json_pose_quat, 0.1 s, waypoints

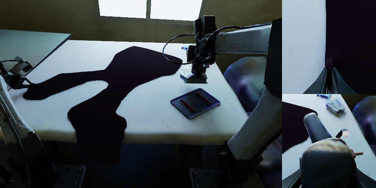R 441 -250 201, 78 -22 -59, -22 -97 7, 48. L 444 553 25, 53 -37 -76, -59 -81 -1, 9. Camera -219 -2 542, 77 0 -64, 2 -100 2
{"right": {"position": [0.441, -0.250, 0.201], "rotation": [0.083, 0.887, -0.083, 0.447], "gripper": 0.048}, "left": {"position": [0.444, 0.553, 0.025], "rotation": [0.101, 0.892, -0.294, 0.328], "gripper": 0.009}}

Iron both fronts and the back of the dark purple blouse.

{"right": {"position": [0.377, -0.267, 0.222], "rotation": [0.054, 0.843, -0.093, 0.527], "gripper": 0.007}, "left": {"position": [0.354, 0.513, 0.022], "rotation": [0.057, 0.932, -0.132, 0.332], "gripper": 0.000}}
